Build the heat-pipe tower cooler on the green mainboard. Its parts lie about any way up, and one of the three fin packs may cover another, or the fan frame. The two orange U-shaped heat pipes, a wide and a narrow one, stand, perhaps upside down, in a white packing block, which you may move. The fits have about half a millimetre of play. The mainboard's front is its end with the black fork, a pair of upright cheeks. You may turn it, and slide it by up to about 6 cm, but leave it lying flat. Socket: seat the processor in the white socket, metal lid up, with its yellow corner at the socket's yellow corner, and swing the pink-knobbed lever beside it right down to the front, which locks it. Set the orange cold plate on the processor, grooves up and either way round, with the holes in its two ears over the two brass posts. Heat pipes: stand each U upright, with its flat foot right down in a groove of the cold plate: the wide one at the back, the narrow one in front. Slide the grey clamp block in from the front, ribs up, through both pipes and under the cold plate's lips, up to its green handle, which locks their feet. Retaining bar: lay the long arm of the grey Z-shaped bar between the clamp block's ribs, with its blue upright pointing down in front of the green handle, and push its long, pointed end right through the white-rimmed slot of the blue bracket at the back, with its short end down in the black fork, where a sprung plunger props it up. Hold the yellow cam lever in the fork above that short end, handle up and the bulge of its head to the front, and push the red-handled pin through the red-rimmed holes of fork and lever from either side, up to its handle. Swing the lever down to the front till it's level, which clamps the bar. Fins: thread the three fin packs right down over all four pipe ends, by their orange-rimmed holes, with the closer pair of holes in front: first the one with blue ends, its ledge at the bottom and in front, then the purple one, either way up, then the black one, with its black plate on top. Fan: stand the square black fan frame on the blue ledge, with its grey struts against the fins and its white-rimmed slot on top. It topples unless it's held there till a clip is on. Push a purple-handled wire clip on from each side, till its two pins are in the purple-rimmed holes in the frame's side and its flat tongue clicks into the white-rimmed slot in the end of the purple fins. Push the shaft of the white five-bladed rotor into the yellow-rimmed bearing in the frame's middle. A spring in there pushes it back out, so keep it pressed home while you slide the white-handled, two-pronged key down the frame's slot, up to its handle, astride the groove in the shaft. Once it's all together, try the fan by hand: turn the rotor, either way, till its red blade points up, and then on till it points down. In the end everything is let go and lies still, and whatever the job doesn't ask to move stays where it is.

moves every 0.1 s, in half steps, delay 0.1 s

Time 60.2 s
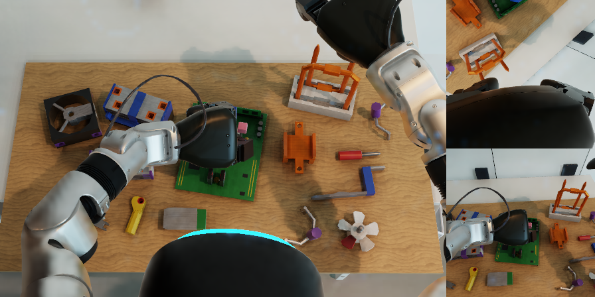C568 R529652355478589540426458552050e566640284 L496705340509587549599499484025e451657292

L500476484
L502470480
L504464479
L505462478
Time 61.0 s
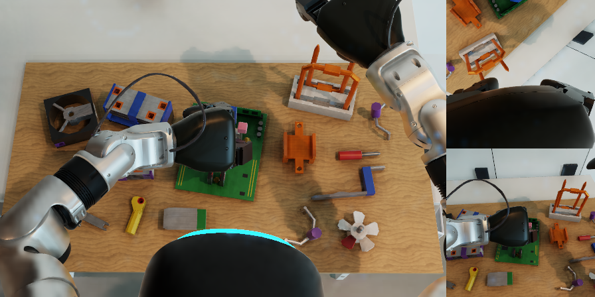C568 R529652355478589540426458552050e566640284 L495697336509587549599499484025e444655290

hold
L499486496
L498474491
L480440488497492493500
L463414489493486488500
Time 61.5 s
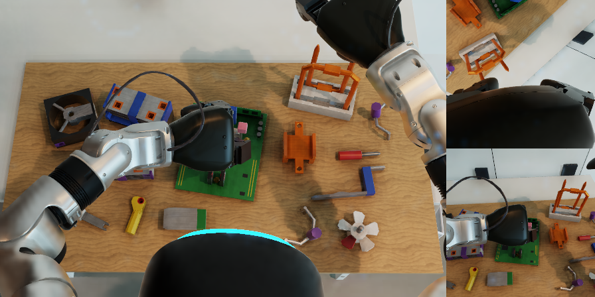C568 R529652355478589540426458552050e566640284 L493693335508587548599499486025e441653289

L447398491492480483479
L447394494491476479479
L441396496490474478487
L440394499490474478500
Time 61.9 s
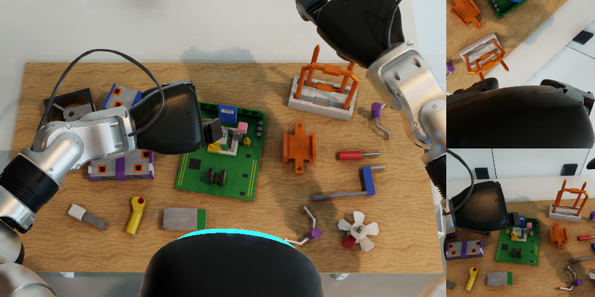C568 R529652355478589540426458552050e566640284 L482676335509589545599489502008e431646284

L439402500490472478500
L440406502490470475500
L447428504489468473500
L455446505489466473500
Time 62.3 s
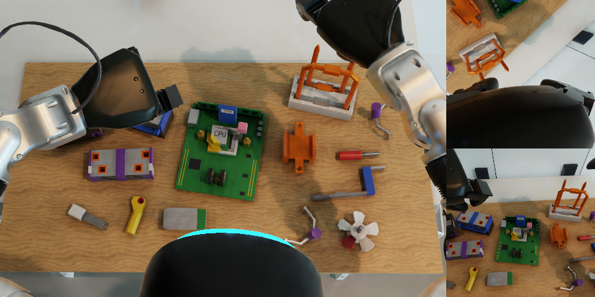C568 R529652355478589540426458552050e566640284 L470660335512590541595478520006e425639278

L463468509490464475500
L469478509488462476500
L476486512488462476500
L480490513490462478500
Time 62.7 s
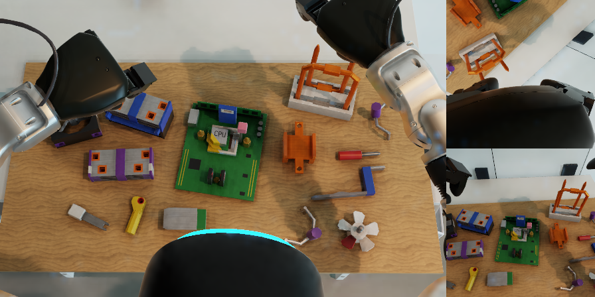C568 R529652355478589540426458552050e566640284 L466657336516591537586468539006e423637275

L486492514491462476500e498520488
L490492513491460476500e501524492
L500490513490460478500
L504490512491462479500
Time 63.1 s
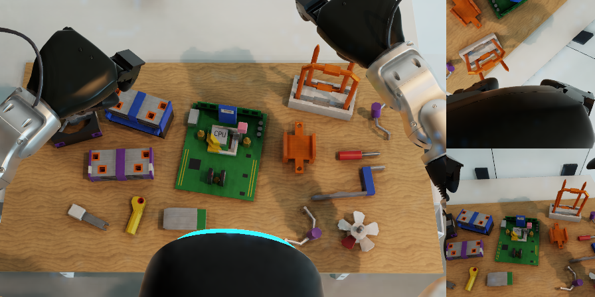C568 R529652355478589540426458552050e566640284 L464657338521591535570461560006e423641273

L512500511491462479500
L516506510491462479500
L526528510489460480500
L533546509488460482500
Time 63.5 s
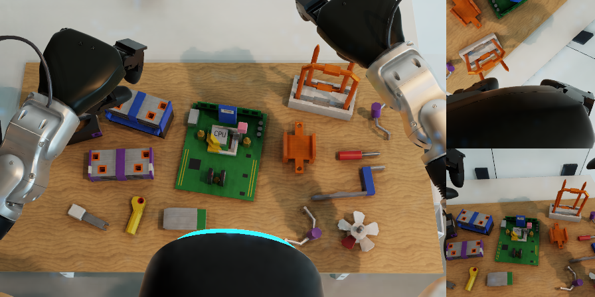C568 R529652355478589540426458552050e566640284 L469658340529590533546457577006e426647275

L535560508492466486500
L531566506494472492500
L529566505496478495500
L531566506498478497500
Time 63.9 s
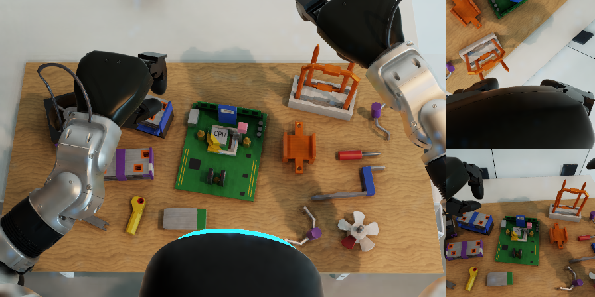C568 R529652355478589540426458552050e566640284 L477669340532589531528460587006e434657278

L532568505499480496500
L531568503499480496500
L531568503499480496500
L534572504498480497500
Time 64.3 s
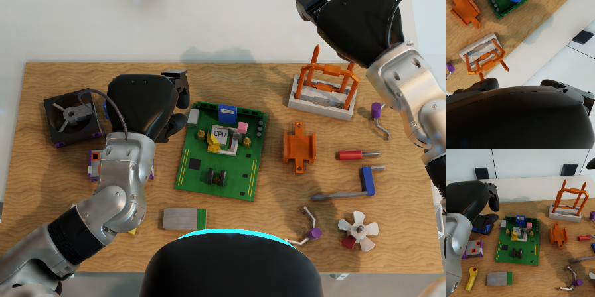C568 R529652355478589540426458552050e566640284 L484681341535588532515461591006e443665279

L532570502498482497500
L527566502499486498500
L521556501500488500500
L518548501500492500500
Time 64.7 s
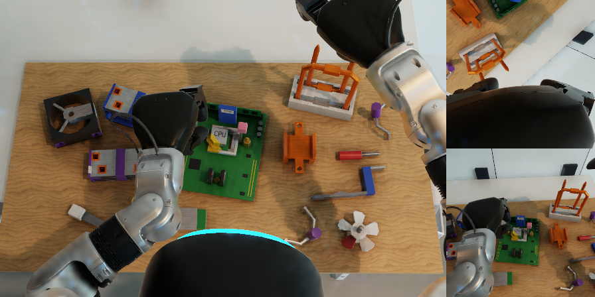C568 R529652355478589540426458552050e566640284 L489691341535588533505463593006e451670278

L517538499500494500500
L516532498
L513524497500496500500
L510518497
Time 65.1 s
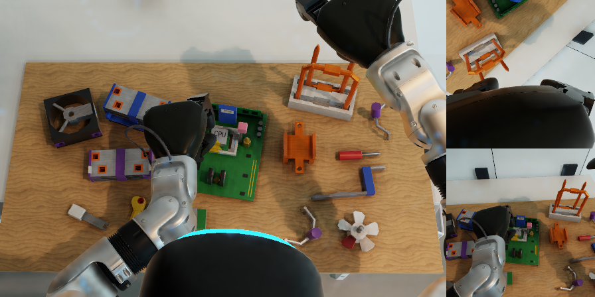C568 R529652355478589540426458552050e566640284 L491699341534588533500465594006e456672277

L510514497
L509514495
L507514497
L507514497
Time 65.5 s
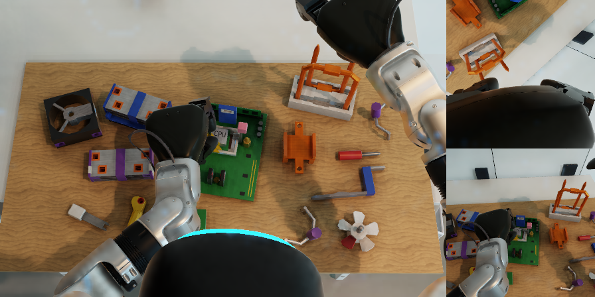C568 R529652355478589540426458552050e566640284 L491701342534588533498465594006e458672277

L509514495
L509510495
L509504495
L509500495
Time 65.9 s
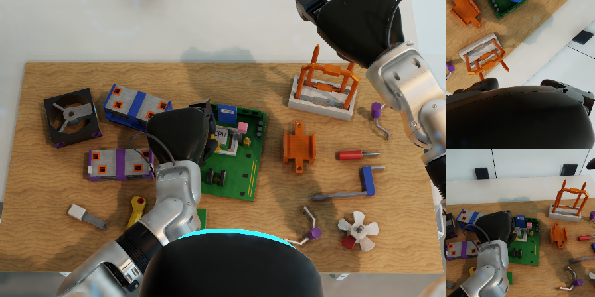C568 R529652355478589540426458552050e566640284 L491703342534588533498465594006e458672276

L509500495
L509500495
L509498495
L507498497
